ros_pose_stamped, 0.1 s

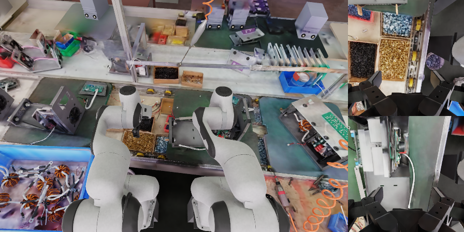R 330 -199 252, 1 -2 -100, -100 -1 -1, 85. L 320 206 246, -3 0 -100, -100 -1 3, 85. Camera -193 14 1195, 54 0 -84, 2 -100 1
right_pose: {position: {x: 0.3302, y: -0.1994, z: 0.2520}, orientation: {x: 0.711, y: -0.703, z: 0.009, w: 0.005}}
right_gripper: {position: 0.0850}
left_pose: {position: {x: 0.3196, y: 0.2061, z: 0.2462}, orientation: {x: 0.710, y: -0.704, z: -0.008, w: 0.010}}
left_gripper: {position: 0.0849}

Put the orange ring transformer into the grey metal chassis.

right_pose: {position: {x: 0.3293, y: -0.2016, z: 0.2644}, orientation: {x: 0.707, y: -0.708, z: 0.009, w: 0.004}}
left_pose: {position: {x: 0.3137, y: 0.2174, z: 0.2471}, orientation: {x: 0.726, y: -0.688, z: -0.004, w: 0.008}}
